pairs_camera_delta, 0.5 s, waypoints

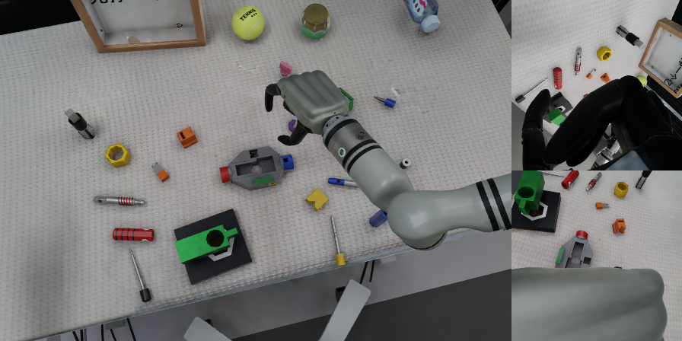R 36 -81 726, -62 36 69, -38 -91 14, 46, tips -19 91 117, -33 129 136, -29 87 77, -41 86 60, -60 81 54. L -384 81 569, 41 -30 86, -14 -95 -27, 102, tips 24 68 134, 41 158 139, 36 84 80, 49 85 63, 64 81 53. Camera 770, 0 -32 -95

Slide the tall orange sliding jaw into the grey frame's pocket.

R: position x=-162 y=-3 z=+49 rotation rx=-11.5 ry=-4.6 rz=-7.3 grip=-9 thumb thumb_x=+1 thumb_y=+2 thumb_z=-2 index index_x=+0 index_y=-3 index_z=+0
